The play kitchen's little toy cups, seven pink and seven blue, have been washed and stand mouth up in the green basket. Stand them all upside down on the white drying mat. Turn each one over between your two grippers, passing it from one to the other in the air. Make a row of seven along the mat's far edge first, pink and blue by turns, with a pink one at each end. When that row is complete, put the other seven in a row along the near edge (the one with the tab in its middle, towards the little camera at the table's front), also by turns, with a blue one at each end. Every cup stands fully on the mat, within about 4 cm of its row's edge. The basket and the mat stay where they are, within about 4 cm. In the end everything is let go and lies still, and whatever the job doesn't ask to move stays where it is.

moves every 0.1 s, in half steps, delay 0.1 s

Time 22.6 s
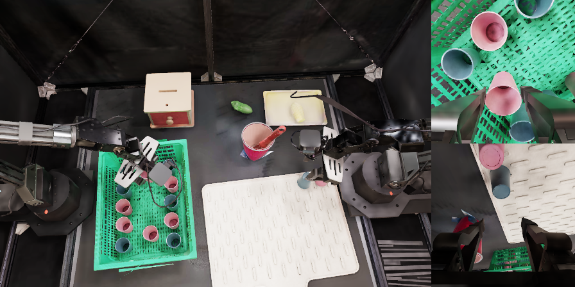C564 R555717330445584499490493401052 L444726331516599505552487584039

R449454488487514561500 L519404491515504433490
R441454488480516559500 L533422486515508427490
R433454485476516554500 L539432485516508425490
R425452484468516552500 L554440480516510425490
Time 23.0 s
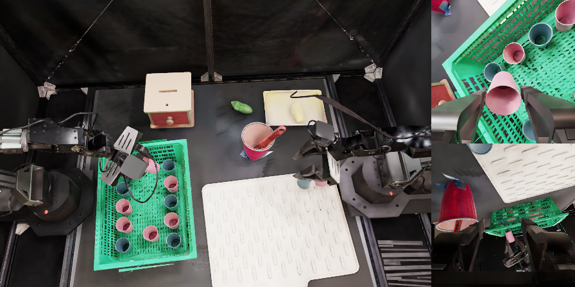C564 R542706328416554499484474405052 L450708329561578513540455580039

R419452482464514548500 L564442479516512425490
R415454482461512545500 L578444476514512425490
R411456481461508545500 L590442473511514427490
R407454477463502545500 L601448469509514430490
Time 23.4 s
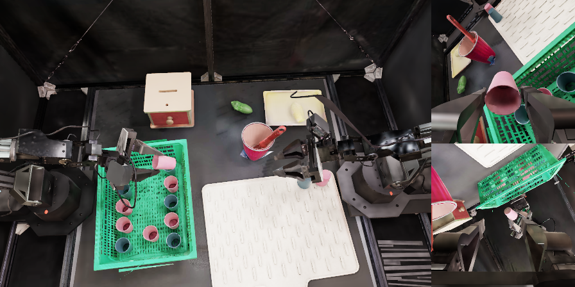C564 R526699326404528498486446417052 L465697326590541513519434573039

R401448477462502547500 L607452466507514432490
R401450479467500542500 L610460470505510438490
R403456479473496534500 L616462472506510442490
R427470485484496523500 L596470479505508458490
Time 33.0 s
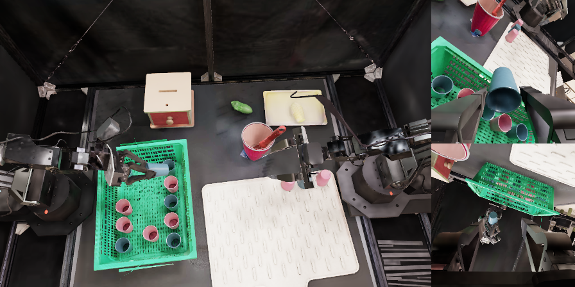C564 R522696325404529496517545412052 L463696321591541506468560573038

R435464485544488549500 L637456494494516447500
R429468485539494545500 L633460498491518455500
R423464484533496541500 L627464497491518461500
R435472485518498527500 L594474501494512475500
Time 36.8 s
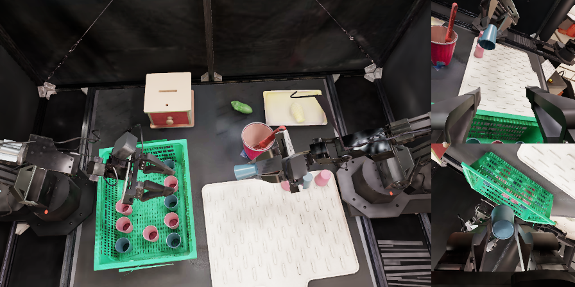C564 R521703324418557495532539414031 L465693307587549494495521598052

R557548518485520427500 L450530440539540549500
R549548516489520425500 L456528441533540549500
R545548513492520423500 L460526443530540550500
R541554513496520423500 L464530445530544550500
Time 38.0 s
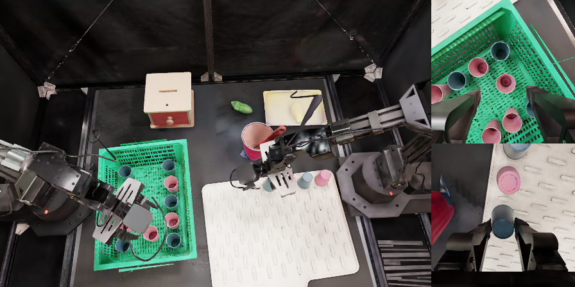C564 R535729326496600502532503405031 L449708288534593488544495590052

R502498506 L503502492
R504498506 L503502492
R502498506 L502502494
R502498504 L502502496
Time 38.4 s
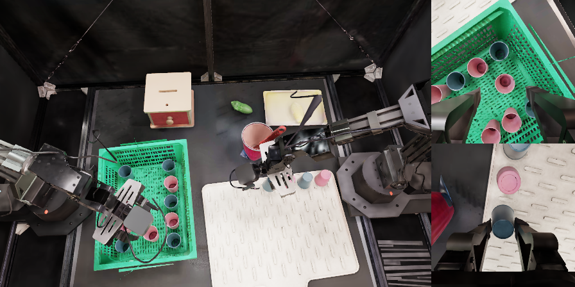C564 R535729326496600502531503405031 L449708288533594488545495589052

hold
hold
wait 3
R500508502500500496500 L500514500502500504500
R500518500500500494500 L498530500503500510500
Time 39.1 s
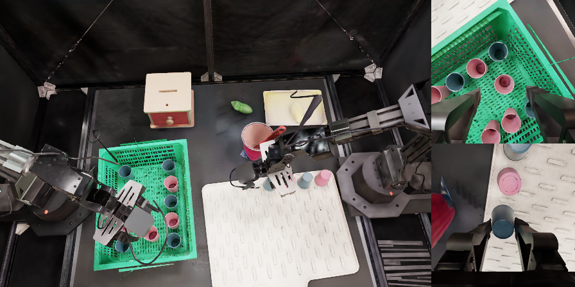C564 R535729327497600502531503405031 L450709287532594489545495589052

R502526500501500492500 L498564500508500523500
R502530500501500490500 L498594502512500533500
R502528500501500492500 L498600502513500535500
R500524500501500492500 L496594502512500533500
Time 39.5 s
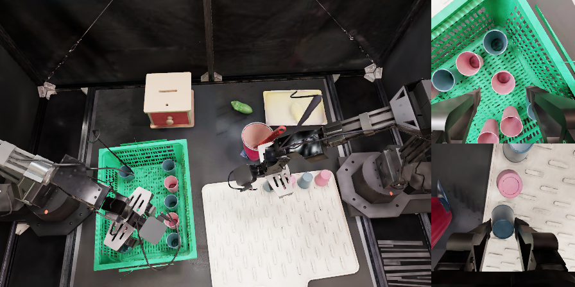C564 R535734327502600502531501405031 L449723287515599495546497589052

R500514502500500496514 L498570502508500525500
R500508500 L498552500507500517500
R502504502500498498511 L500534500503500510500
R502504500 L500524500501500508500
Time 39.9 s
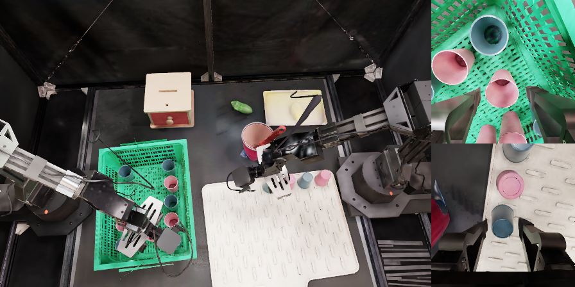C564 R535735327503600502530501405044 L449734287503600500546499589052

R500490500500498504500 L500512500502500504489
R500478500501500508500 L500504502500500502489
R498448500500502522500 L498502502500500500483
R496426500497506536500 L498500502500500500489
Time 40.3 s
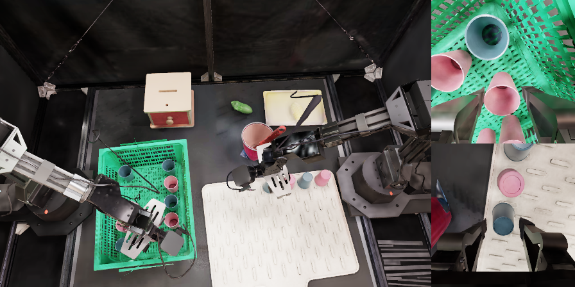C564 R534731327498600502530503405045 L449736287501600501546499589039

R496426498494514550507 L498484502498500494493
R492436495492524560507 L500468502495500490493
R488448493485528563500 L500428502490500475493
R486454493483528563500 L498394504485500463490
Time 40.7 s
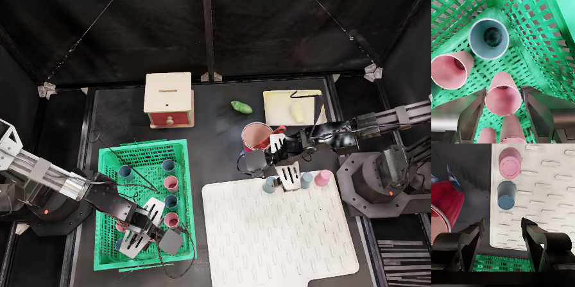C564 R531717327459591500512506401052 L450728287510599497546498589039

R484458493479528561500 L509390513482502445490
R482458493476528560500 L520398524481502432490
R480460493472526558500 L531418538485504425504
R478460492468526558500 L539432547492504421500
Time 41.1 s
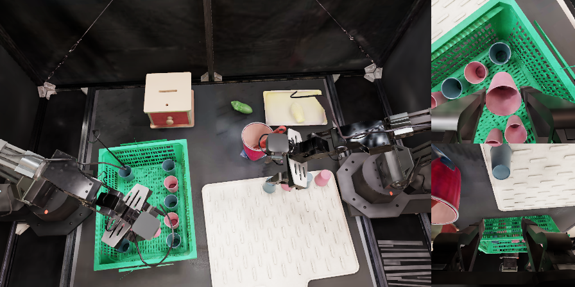C564 R527709326428569498494491401052 L454710290549586486546488588039

R473458492464524555500 L546442554500502420490
R471456492462522555500 L552444558506500420490
R467456492458518553500 L561448567516498423490
R465458487454514551500 L569448575522496423490
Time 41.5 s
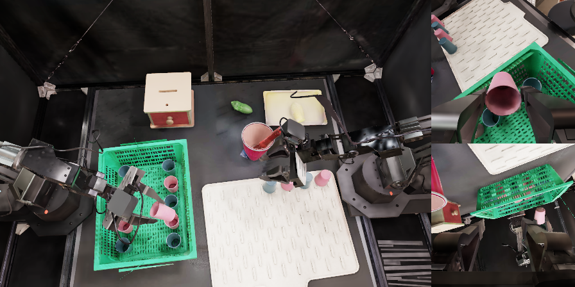C564 R520699325408539497487461409052 L465699300584553488535464587039

R459462485456510549500 L576452580532494426504
R457464489454508547500 L584454586539488427500
R449470488457504541500 L592462587539482435490
R443474486459500535500 L598466587536482441490
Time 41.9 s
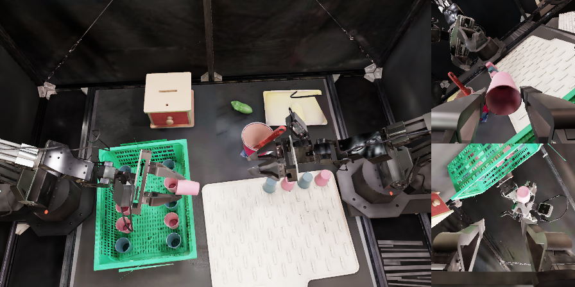C564 R511692324401511495496434425052 L481692313599514500509435575039

R449484488476498522500 L584474564523486460490
R455488491489498513500 L565484543512490477490
R475498490498498506500 L537492521505496490490
R489502491 L515494513
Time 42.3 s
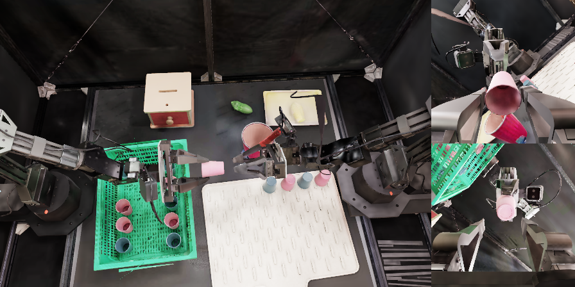C564 R505690323400502495502427431052 L492690319600500505496429570039

R496500494 L501496512
R498502494 L499498510
R498504494 L499496510
R499504492 L497496510
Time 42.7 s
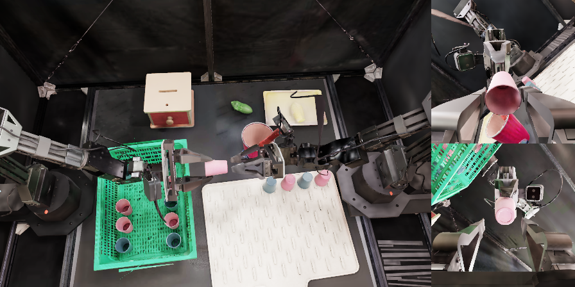C564 R504690323400502495502427431052 L492690319600500506496429570039

R500502494 L497498508
R500500494 L498498506
hold
hold
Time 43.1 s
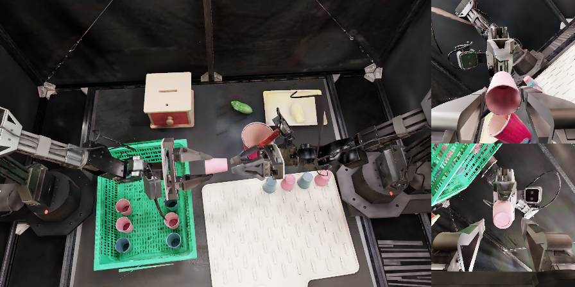C564 R504690322400502494503427431052 L492689320600499506495429570039

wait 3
R484502499
R468502498
R462500497502500500493
R464498497500500500493
R478498498500500500485
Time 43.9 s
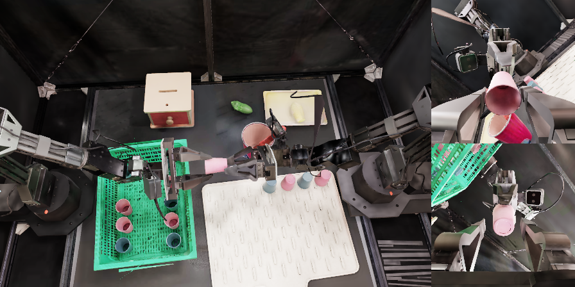C564 R498690322400502494502428431043 L492689320600499506495429570039

R490498499500500500489
R496496502500502502484
R496496500500500502488
R498500500500500500492 L500502498500500500514
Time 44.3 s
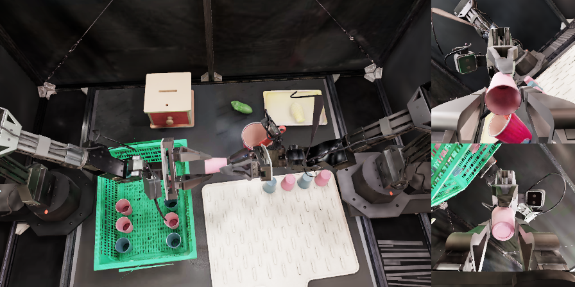C564 R497690321400502494503428431032 L492689320600499506495428570040

R498498502500502500493 L500502498500500500506
R516500503500502498493 L486500499500500500512
R536502503502500496490 L474502498500500502506
R556520504516498477490 L447504482495502510505
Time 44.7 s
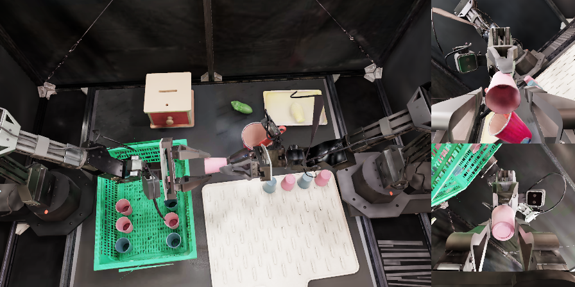C564 R500690322400504495501429430032 L489689320600500507495429570052

R570540507529498456490 L424512466491506519500
R567554511540494441490 L426518442482512533500
R561562511543490431490 L437528427473516546500
R551562510541486429490 L450536416470516556500
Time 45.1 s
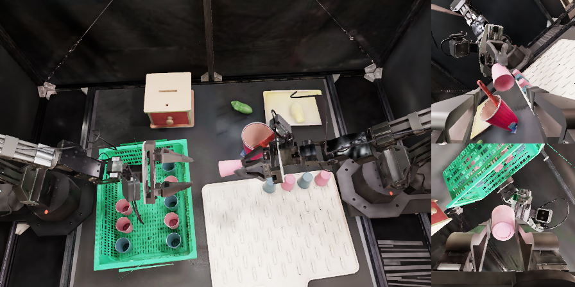C564 R511699322409541495483451414032 L476691311598520499513438577052

R543552509537484431490 L456540415472516560500
R535546511533482432490 L468534415476516560500
R531544508527482434490 L474530420478514561500
R525546508523482432490 L481526428483510561500
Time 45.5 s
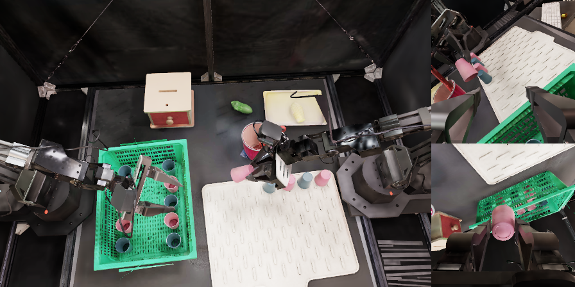C564 R517708324434575497480479404032 L470697298583553486539460583052

R522546508521480431490 L483526433486508559500
R520546507517478429490 L487530437492508558500
R520548507515478429490 L488532441494508556500
R514564507509484438490 L492534445498508548500
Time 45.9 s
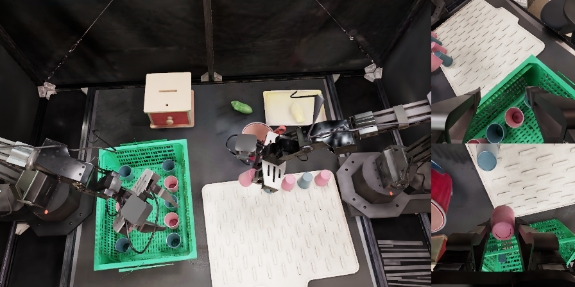C564 R520716324468595500489496401032 L467702289563575480552478582052

R510580507506492448490 L494538449501508540500
R506570504502498466490 L497534464500506528500
R504550504501502480490 L500528478501504518500
R500522504501502490490 L503514488501502508500
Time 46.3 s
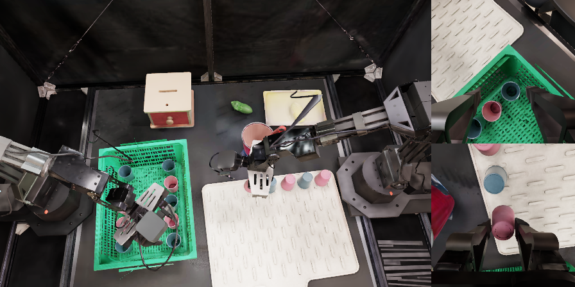C564 R522729324493600502494501400032 L465708284547586479558488581052

R500506504 L505504490
R500498506 L505500490
R500496506 L505500492
R500494504 L507500492
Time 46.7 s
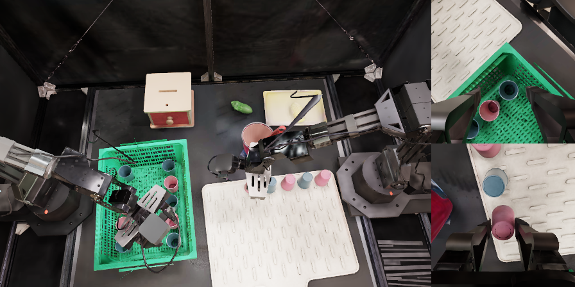C564 R522729324494600502494501400032 L465708283546586479558488580052

R500496504 L505500492
R500496504 L504500494
R500496504 L502500496
hold
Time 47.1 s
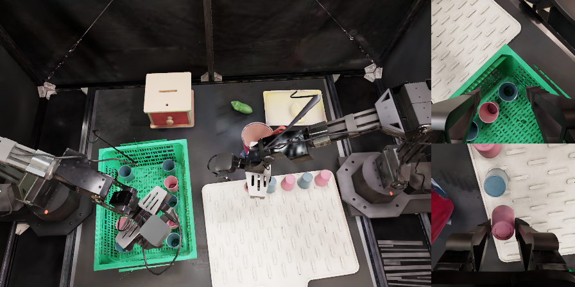C564 R522729325494600502493501400032 L466708283545587479559489580052

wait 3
R502512500500500498490 L500514500500500504500
R504526500500500494490 L500528500501500508500
R506534500501500490490 L500564500505500518500
R508538501501500490490 L498594502508500527500
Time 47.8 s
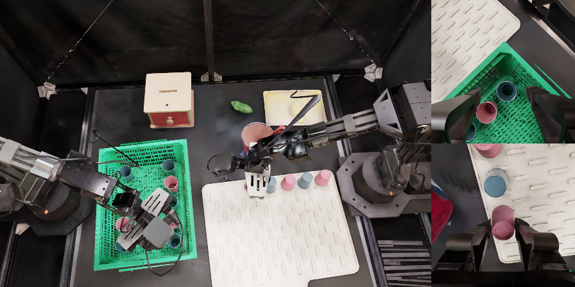C564 R522732325497600502493502400032 L466716282538590481559492580052

R506526500501500492514 L498598502510500529500
R504516502 L498592502508500527500
R502508502500500498510 L498570500507500521500
R502508500 L498552502505500514500
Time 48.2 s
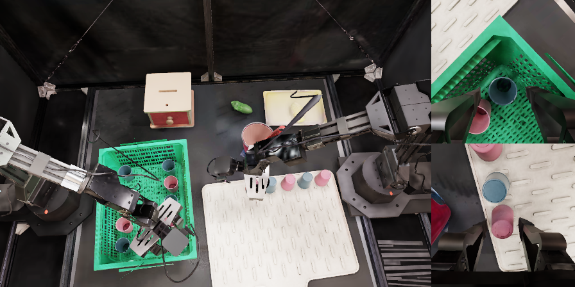C564 R523734325499600502493502400045 L466730282525596485560497580052

R502498500 L500534502503500510500
R502490500500500502500 L500526500502502506500
R502468500501500510500 L500512500500502504489
R498446500501500518500 L500504502500500500489
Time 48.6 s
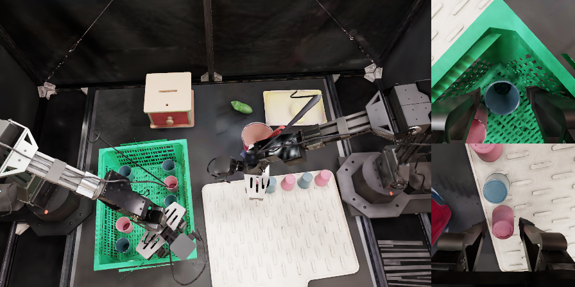C564 R522731325496600502493502400045 L466736282520597487561499580045

R500438500498506532508 L498500502500500500483
R504440498495510542508 L498498502500500500489
R502448498492516548500 L500482502498500496494
R500456498490518549500 L500468502499500492494
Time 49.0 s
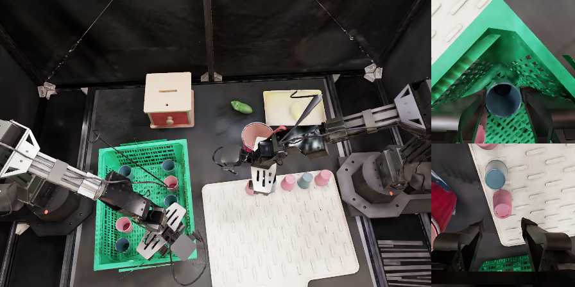C564 R521720325470595500486496401052 L466735282521597486561498580037

R500464498488518551500 L500424504494500477495
R500466498488518551500 L498392504490500467505
R500468498486518551500 L505386516494502447500
R498468498484516551500 L508396527497504436500
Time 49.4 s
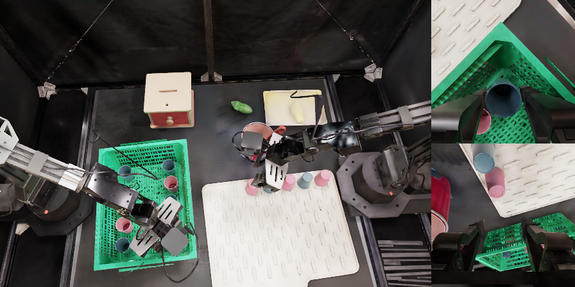C564 R520713325444583499479484404052 L467720283538591482560491580037

R498468496482514549500 L513414539501506426500
R496466498480514549500 L517428547506504422500
R494466498478516551500 L522438560508500420500
R492464497476516550500 L525440568510500419500
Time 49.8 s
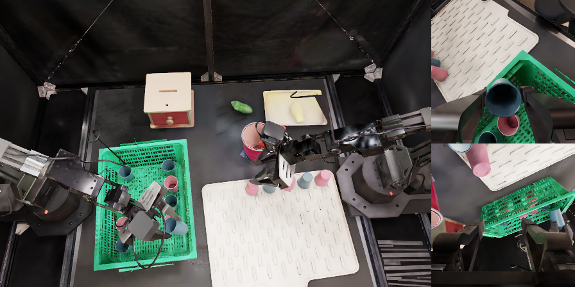C564 R518706324420560496479466409052 L470706289575564482551463577037

R488460497472514552500 L532440581514496419500
R486456493470510554500 L534442587516494421500
R481458489472504554500 L537450591516494425500
R475462490470504552500 L541458591515494431500
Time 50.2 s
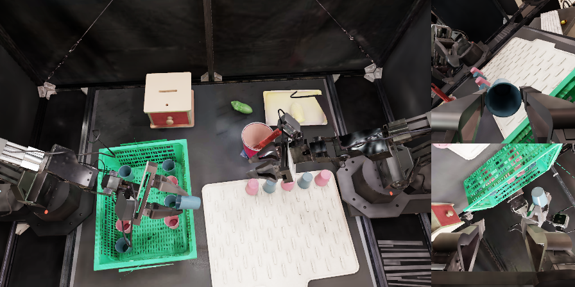C564 R513694324403524496489440421052 L479694305598516488520435573037

R465470489473502544500 L550464590511496437500
R459478491475500536500 L558470586508498440500
R463492491484498521500 L558476562505500456500
R465496489493498512500 L549484540502500474500
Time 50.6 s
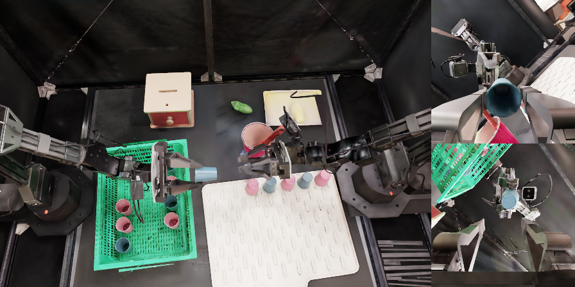C564 R507689323400504495501428430052 L488689318599487490498429570037

R478502492 L527494516501500488500
R490506493 L510498507
R497508492 L499498508
R498508494 L497500508
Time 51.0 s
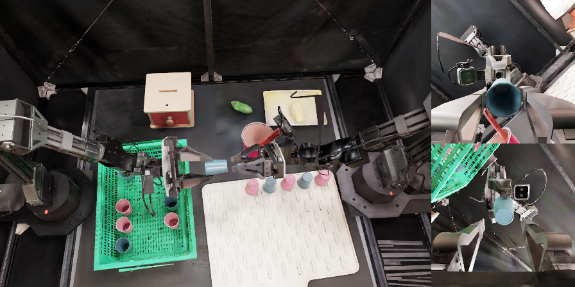C564 R504689323400501495502428431052 L492689319598482489495429570037

R499508492 L497502508
R499508492 L497500508
R500508494 L498502506
R500506496 L498500504
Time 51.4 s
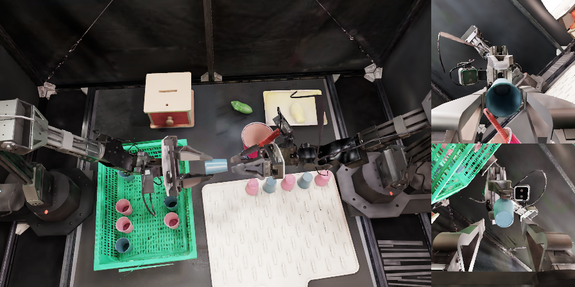C564 R504689322400501495503428431052 L492689319598482489494429570037

L498502502
hold
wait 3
R486498499
R470496500
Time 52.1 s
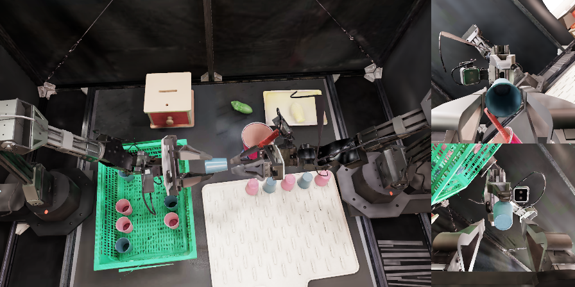C564 R504690322400502494503428430052 L492688320598481489494429570037

R462494499500500500493
R462496499500502500493
R474498500500502500485
R488496501500500502489
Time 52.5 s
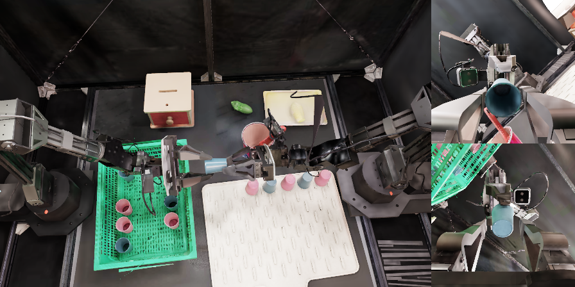C564 R498690321400502494502428431038 L492689320598482490494429570037

R496498502500500500483
R496496504500500500488
R498494504500502502493 L500498500500500500514
R496494504500502502494 L500500500500500500507
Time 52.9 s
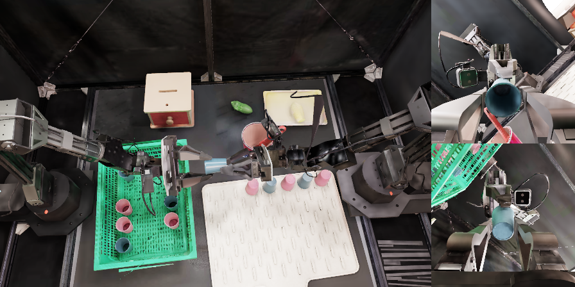C564 R497690321400502494502428431031 L492689320598482489494429570041

R514498503500502500494 L480502503500498504512
R534502504502500496504 L460508505500496506507
R544524503518498475500 L418516494496494524505
R544548505532498452500 L389528482493490540500
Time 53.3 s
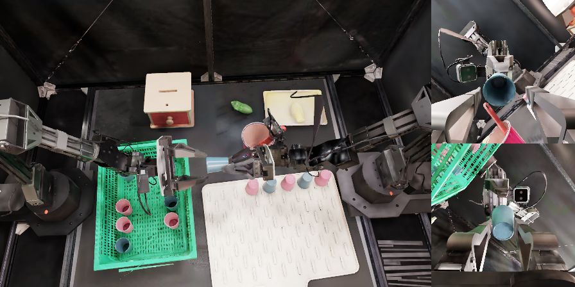C564 R501691322401511494497432427031 L482691320599491493498429570052

R534564506539494437500 L382534465488492551500
R526566504541490429500 L389542452484494557500
R516556503539484431500 L396548444479498561500
R512548503535482432500 L398552442476500560500
